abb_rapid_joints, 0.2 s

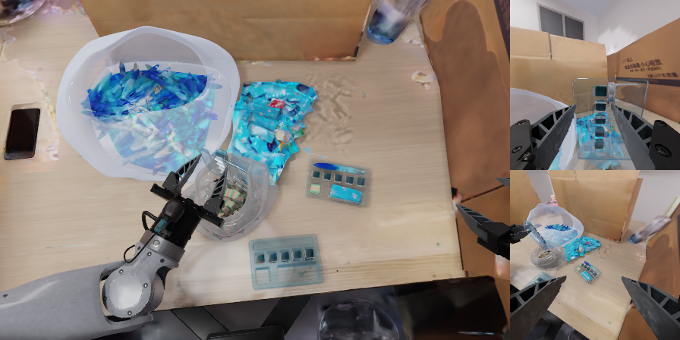R joints 13 57 -8 -129 53 31 50, 251 -394 330, 74 31 -59, 40 -92 2, 82. L joints 47 -35 12 -118 -33 -29 48, 387 19 233, 84 -54 9, -54 -84 -2, 54. Camera 94 -31 848, 41 -4 -91, -10 -99 0
T_ROB_R: MoveAbsJ [13.3,56.7,-8.2,-129.0,53.0,31.4,50.3], vmax, fine, tool0;
T_ROB_R: g_MoveTo 82.2;
T_ROB_L: MoveAbsJ [46.6,-34.6,12.1,-118.1,-32.8,-29.5,48.2], vmax, fine, tool0;
T_ROB_L: g_MoveTo 53.7;

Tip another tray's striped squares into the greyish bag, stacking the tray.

T_ROB_L: MoveAbsJ [41.6,-30.8,10.8,-125.4,-43.3,-19.4,40.6], vmax, fine, tool0;
T_ROB_L: g_MoveTo 49.2;
